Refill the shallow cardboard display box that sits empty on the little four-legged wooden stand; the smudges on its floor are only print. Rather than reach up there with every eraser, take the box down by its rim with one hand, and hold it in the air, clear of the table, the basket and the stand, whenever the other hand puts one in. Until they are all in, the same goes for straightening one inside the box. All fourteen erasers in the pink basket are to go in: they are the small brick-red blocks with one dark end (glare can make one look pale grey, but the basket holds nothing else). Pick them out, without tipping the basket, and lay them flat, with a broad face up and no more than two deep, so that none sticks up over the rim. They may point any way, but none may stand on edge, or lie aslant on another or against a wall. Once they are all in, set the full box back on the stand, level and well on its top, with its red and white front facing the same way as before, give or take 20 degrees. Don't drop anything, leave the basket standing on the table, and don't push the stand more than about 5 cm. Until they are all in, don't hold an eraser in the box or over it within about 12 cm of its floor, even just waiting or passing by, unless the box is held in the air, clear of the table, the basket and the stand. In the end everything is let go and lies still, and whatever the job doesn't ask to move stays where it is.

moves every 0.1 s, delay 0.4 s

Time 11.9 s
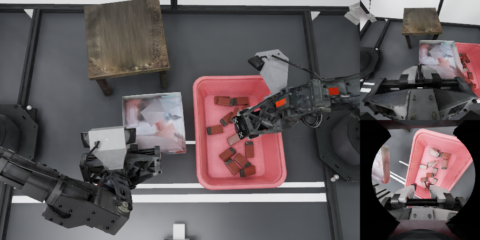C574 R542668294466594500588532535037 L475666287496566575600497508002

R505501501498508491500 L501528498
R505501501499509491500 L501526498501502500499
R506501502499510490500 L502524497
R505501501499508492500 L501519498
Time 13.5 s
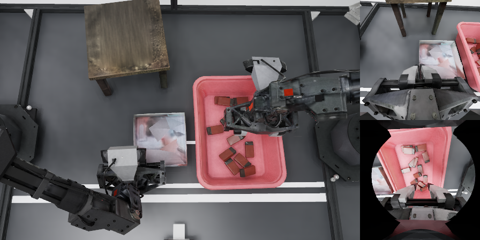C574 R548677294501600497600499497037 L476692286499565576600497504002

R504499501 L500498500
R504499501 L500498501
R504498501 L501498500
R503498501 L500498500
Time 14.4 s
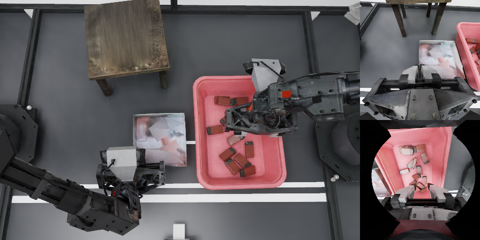C574 R549680294502600497600498497037 L476692286499565576600497504002

hold
hold
R503510490
R507520479
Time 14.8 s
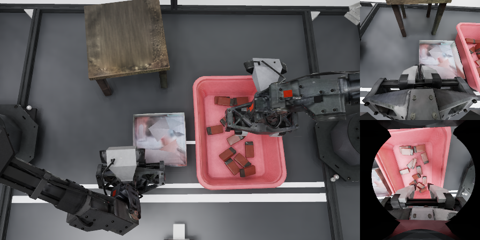C574 R549679294502600497600498497037 L476692286499565576600497504002

R507520477
R506526480
R505532486
R504534491
R503532494
R502527497
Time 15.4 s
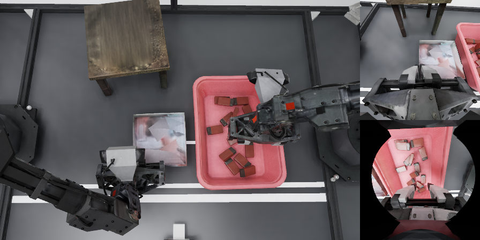C574 R551683290501600497600499497037 L476692286499565576600497504002

R502524498
R502518497
R503514497
R503510497
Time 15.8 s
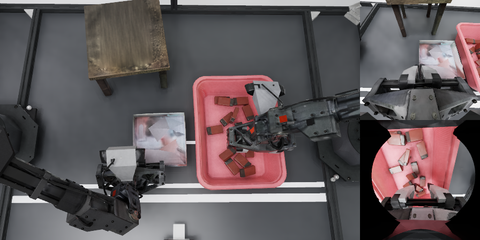C574 R552694288500600497600500497037 L476692286499565576600497504002

R503507497
R503503497500499499476
R503501498500499499476
R503500498500499499486
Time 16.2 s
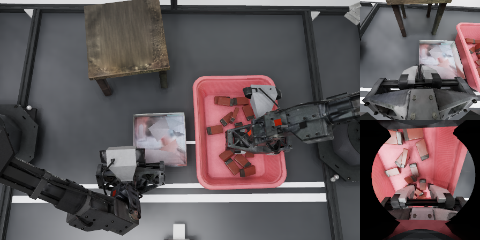C574 R552699288500600497600500497037 L476692286499565576600497504002

R502501498500499499491
R498486498500500501491
R494470497500500502491
R493451498
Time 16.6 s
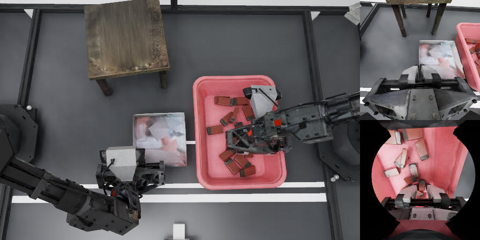C574 R552699288500600497600500497022 L476692286499565576600497504002

R495440498
R490450501500500500490
R483464505500500499490
R485481505
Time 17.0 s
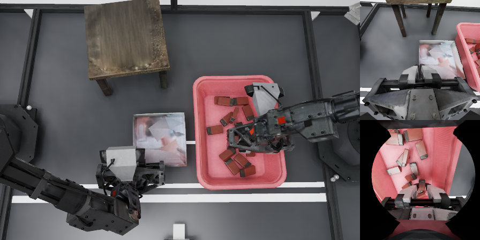C574 R552695288500600497600499497022 L476692286499565576600497504002

R491492504
R495499501
R496500500
R496500500
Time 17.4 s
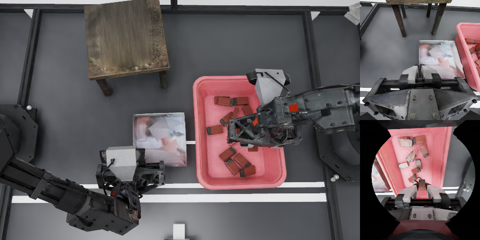C574 R549678288500600497600500498022 L476692286499565576600497504002

R496501500
R497500500
R498500500
hold
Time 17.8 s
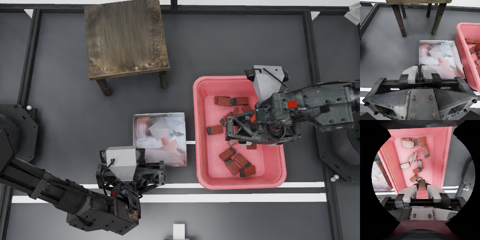C574 R548676289501600497600499497022 L476692286499565576600497504002

hold
hold
R485500504500499500490
R471500509
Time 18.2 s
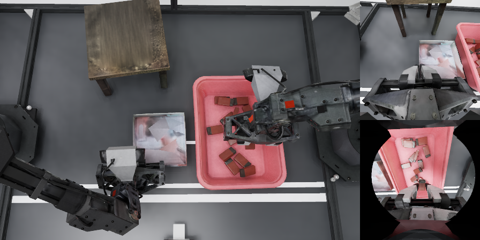C574 R547676289501600497600499498022 L476692286499565576600497504002

R467500511501499500490
R465499512
R463499512501499501490
R466499511
R465498512500499501490
R463498512501498500490
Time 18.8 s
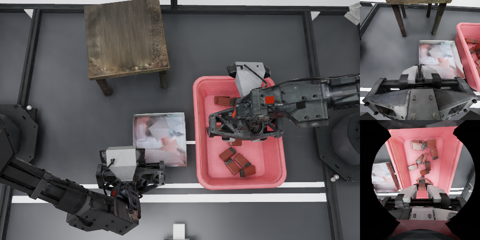C574 R538677291501600498600499499022 L476692286499565576600497504002

R466498511
R465497510
R466497511500499501490
R468496510
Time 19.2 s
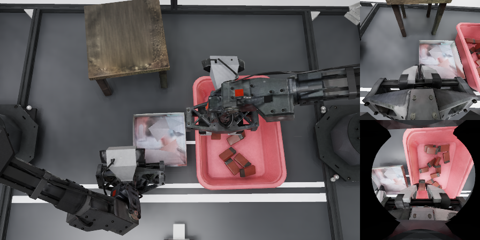C574 R526677296501600499600499501022 L476692286499565576600497504002

R477496508
R482497506
R484499505501499502490
R486499505
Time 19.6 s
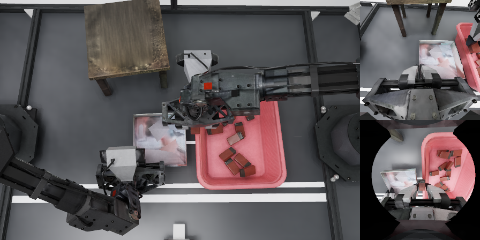C574 R514678299502600499600498503022 L476692286499565576600497504002

R487498504
R490497504
R491496504
R491496504
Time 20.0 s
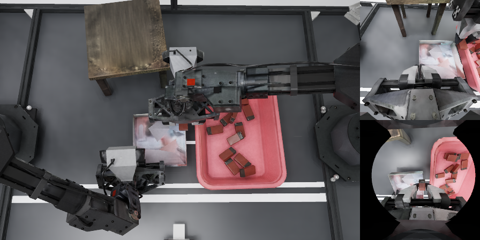C574 R507679302502600500600498504022 L476692286499565576600497504002

R491496503
R492496502
R495494501
R497493501
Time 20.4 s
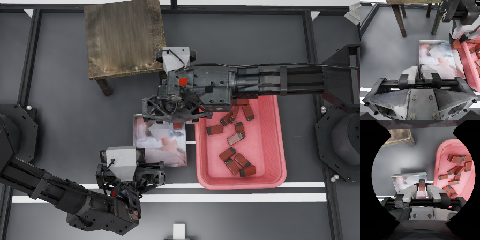C574 R504680303502600500600498504022 L476692286499565576600497504002

R498494501
R499494501
R498493501
R499493501
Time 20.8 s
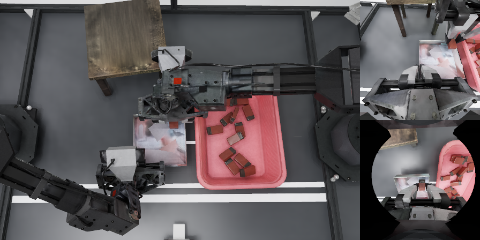C574 R502681303502600500600498504022 L476692286499565576600497504002

R499494500
R499494500
R499494500
R499494500
R499495500
R500497500
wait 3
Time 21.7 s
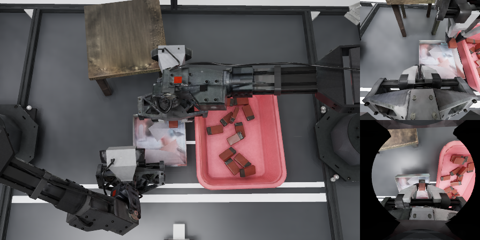C574 R502680303501600500600499504022 L476692286499565576600497504002

hold
R502515495500499498490
R504528489500498497490
R505527490500499496490
R505529490499498496490
R505529493499498496490
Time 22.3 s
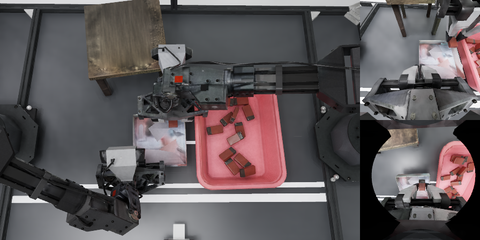C574 R501679304500600500600500504022 L476692286499565576600497504002

R506530494499499496490
R506528494500499496490
R506525495500499496490
R505521495500499496490
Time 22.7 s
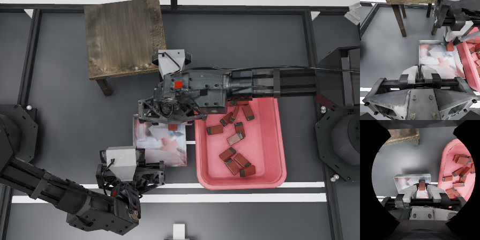C574 R501683303499600500600501505022 L476692286499565576600497504002

R505519494499499496490
R506517494499499496490
R504509497500500497514
R502503500500500499505
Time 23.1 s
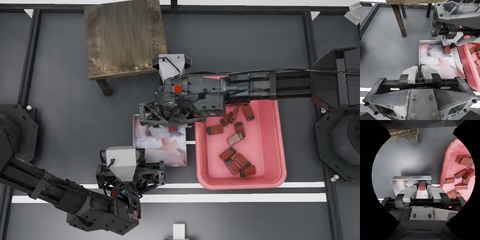C574 R501688303499600500600501505022 L476692286499565576600497504002

R501496497
R500488495
R500474495
R499461494
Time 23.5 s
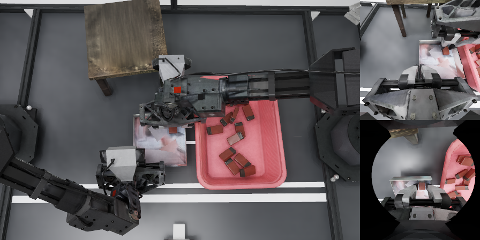C574 R501688303500600500600500505027 L476692286499565576600497504002

R509470492500507499500
R519482491501516499500
R527496490501520498500
R532504488501521497500
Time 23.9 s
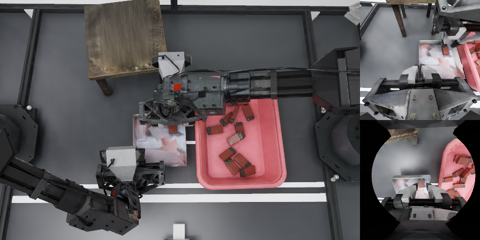C574 R502683303501600500600499505027 L476692286499565576600497504002

R533507489501521497509
R532506489501521497509
R533507489501521497505
R534508489502520497500
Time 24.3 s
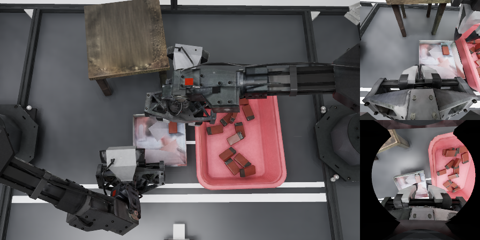C574 R507676301501600501599500485027 L476692286499565576600497504002

R533507489502520497500
R533508489501521497500
R533509490501521497500
R533510490501520496500
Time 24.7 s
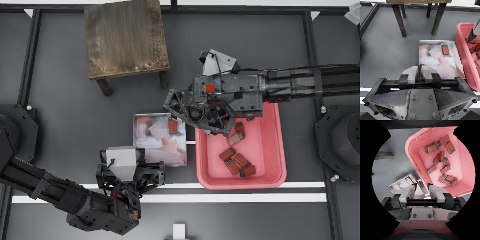C574 R516676299502600502592499460035 L476692286499565576600497504002

R524510492501513496500
R522512491500511496500
R521514492500511496500
R520514492500511496500
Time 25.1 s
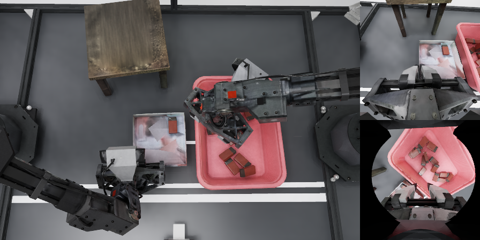C574 R527676296503600503575500434035 L476692286499565576600497504002

R518513492500509496500
R515513494500508496500
R515513494500508496500
R514514496500508496500
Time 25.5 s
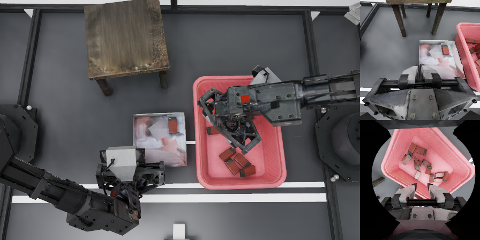C574 R533677294504600504564500423035 L476692286499565576600497504002

R514513495500507496500
R513514495500507496500
R512513496500506496500
R509511496500503496500
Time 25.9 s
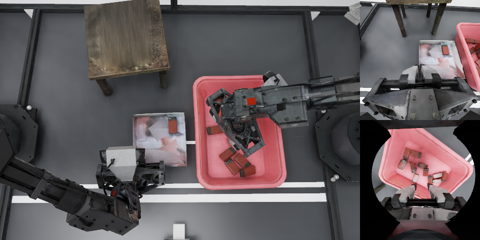C574 R536678293505600503555500416035 L476692286499565576600497504002

R508510496500501496500
R508510496500500496500
R507510496500500496500
R507509496500500496500
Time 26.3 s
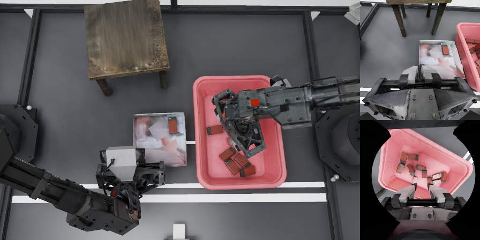C574 R538680293505600503547501412035 L476692286499565576600497504002

R506508496500500496500
R504507498500500497500
R503506499
R501503500
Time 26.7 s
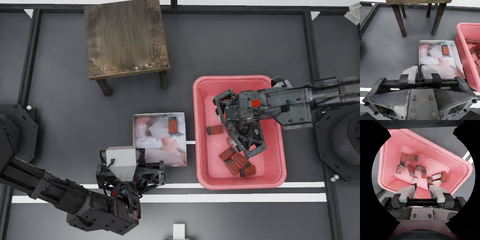C574 R539680293505600503546501411035 L476692286499565576600497504002

R501502500
hold
hold
hold
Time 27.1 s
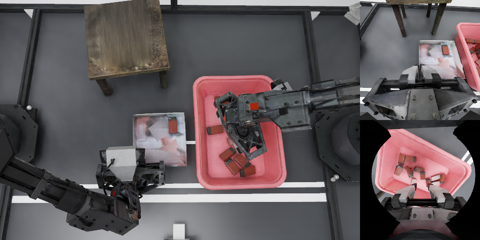C574 R540682292508600504546500411035 L476692286499565576600497504002

hold
R499510501502501496500
R498519502504501493500
R501525503504501493500
R504526503503501494500
R504522504502501497500
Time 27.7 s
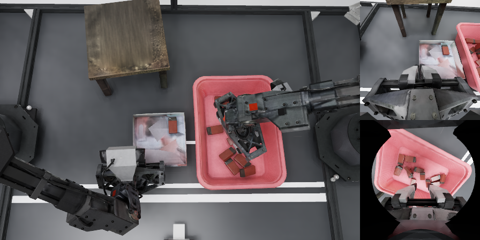C574 R540682292508600503546499411035 L476692286499565576600497504002

R504519504
R503513504
R502510504
R502505503
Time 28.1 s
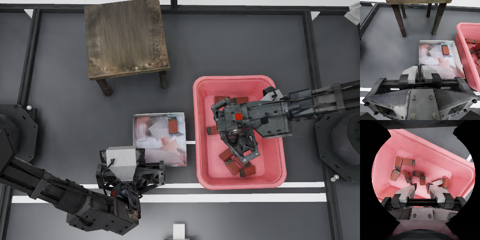C574 R541690293518598507544498410035 L476692286500565576600497504002

R501502503
R501500501500501500478
R501500499499501500478
R501500499499500500487
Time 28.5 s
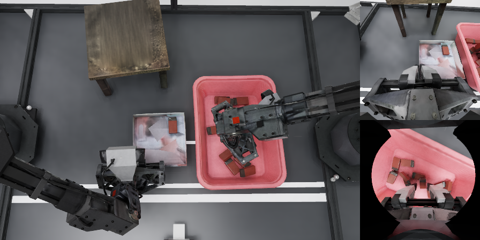C574 R542696293519598508544499410035 L476692286500565576600497504002

R501500500500500500491
R498488501500500501492
R494475502499501502492
R493462501500497503490
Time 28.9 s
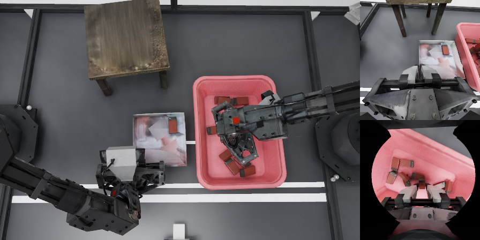C574 R542696293519598507544498410022 L476692286500565576600497504002

R493454501500494504490
R495454501501489503490
R496455500501486503490
R488463503500490502490
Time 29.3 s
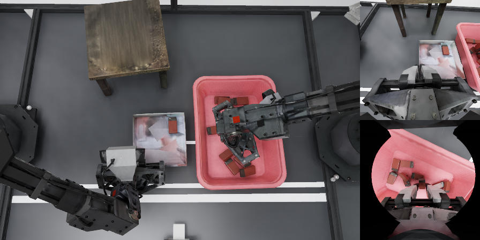C574 R543693293520598507544498410022 L476692286500565576600497504002

R480470507500496500490
R483480507
R491490506
R495495505
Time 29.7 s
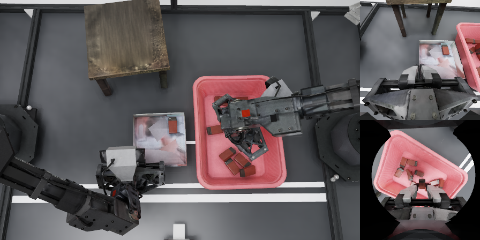C574 R543682293519598509553498415022 L476692286500565576600497504002

R496496504
R496497505
R496497505
R497497504
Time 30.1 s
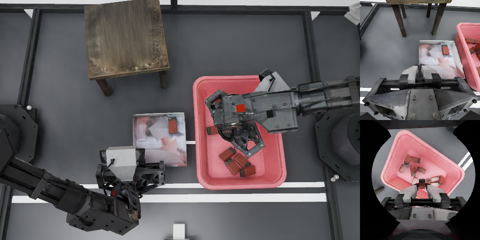C574 R539675294519598510556497417022 L476692286500565576600497504002

R499498502
R499498500
hold
hold
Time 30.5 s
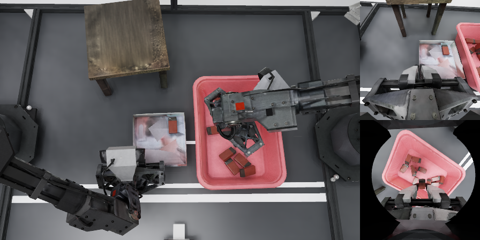C574 R538675295519598510556498417022 L476692286500565576600497504002

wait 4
R500500500495477498490
R499499500491454495490
R485501502491462497490
R471503502493479500490
R461505503494488502490
R471505502496493502490
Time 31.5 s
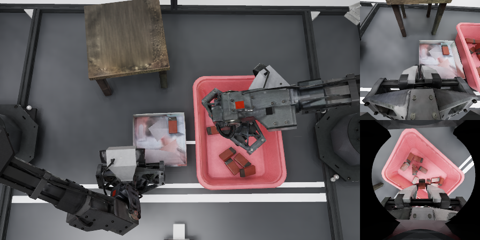C574 R538674295519598509571493430022 L476692286500565576600497504002

R470504502496493502490
R464503503496490503490
R459502503495488504490
R472502502496493503490
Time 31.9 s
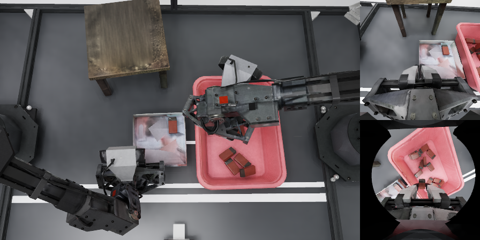C574 R528675296516598506589488455022 L476692286500565576600497504002

R472501503496493503490
R466500503495489504490
R465501503495489504490
R463501503494488505490
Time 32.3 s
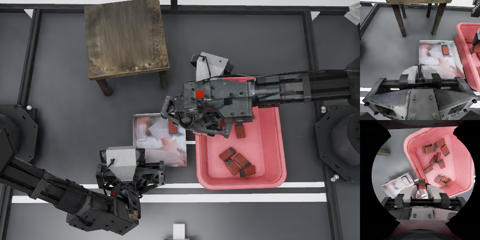C574 R517676297512599503594489468022 L476692286500565576600497504002

R460500503493486505490
R470498503495489504490
R475505503495489506490
R475512501493485507490
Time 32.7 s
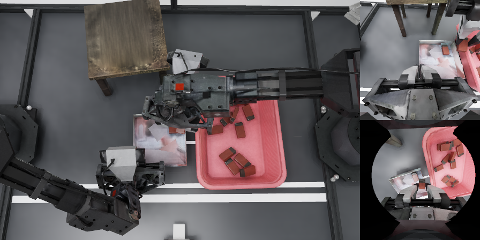C574 R505677298509600498598491481022 L476692286500565576600497504002

R484521500494489505490
R496526501497496502490
R502523500
R503521499
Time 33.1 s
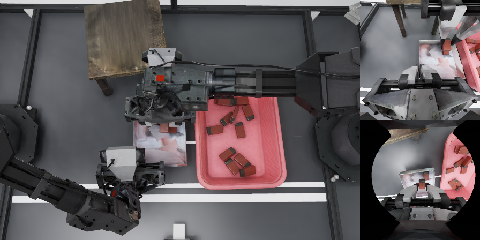C574 R495679299505600492600495499022 L476692286500565576600497504002

R502514498
R502510499
R503506499
R503505499
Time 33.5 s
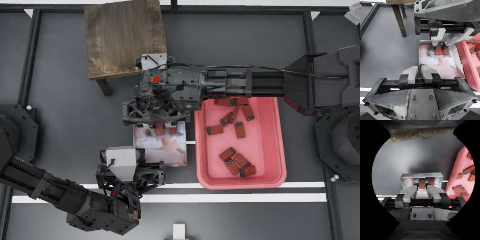C574 R493687300503599489600498505022 L476692286500565576600497504002

R501498501501500500514 L501498500
R499493501501500501500
R499486501
R497477500500501503492
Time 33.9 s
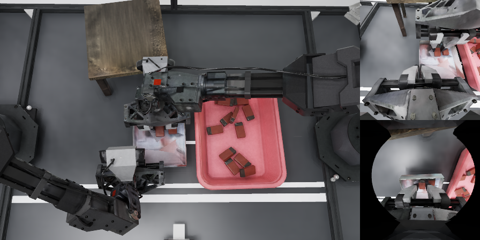C574 R493690300502599488600498505022 L476692285499565576600497504002

R497463500500501503491
R497451501500501503494
R505455505501493504500
R514467509502484504500
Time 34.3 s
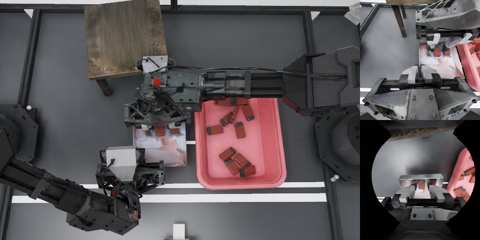C574 R493689300504599489600497506033 L476692286499565576600497504002

R521480511502480503500
R526487512502480503500
R526490512502480503510
R526490512502480503510
